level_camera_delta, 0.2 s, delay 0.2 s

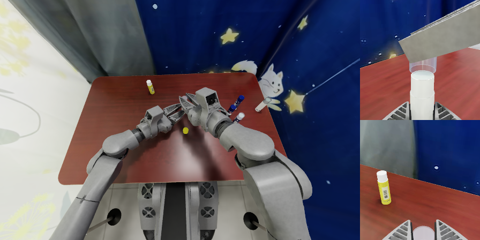R 11 433 314, -43 46 78, 87 0 49, 24. L 8 513 314, 71 27 65, 67 0 -74, 24. Base. Camera 563, -2 90 43, 100 2 0

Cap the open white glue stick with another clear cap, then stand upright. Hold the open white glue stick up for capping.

R502518500499500500476 L501498501501500500476 B500500500
